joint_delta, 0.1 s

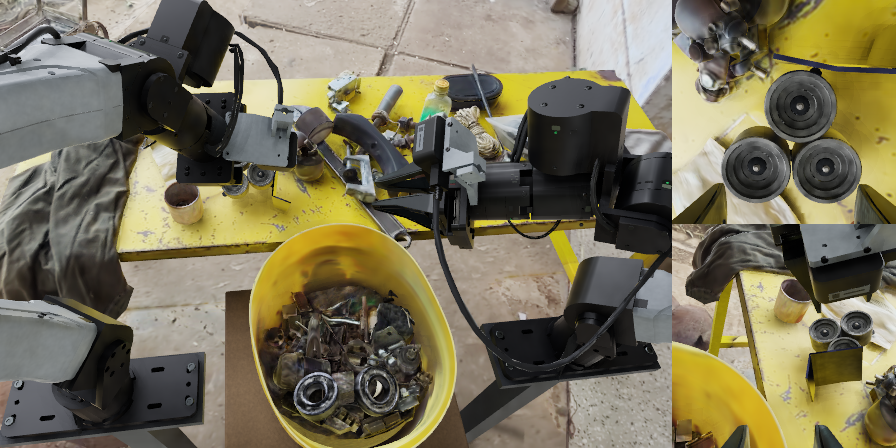R joints 53 34 20 -9 -15 -25, 129 -39 176, 33 87 -37, 93 -23 29, 23. L joints -30 68 43 -33 2 70, 254 125 112, 44 -29 -85, -86 12 -49, 47. Camera -174 80 567, 56 -13 -82, -13 -99 6

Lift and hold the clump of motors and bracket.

R500500501500500500499 L486508482529494512501
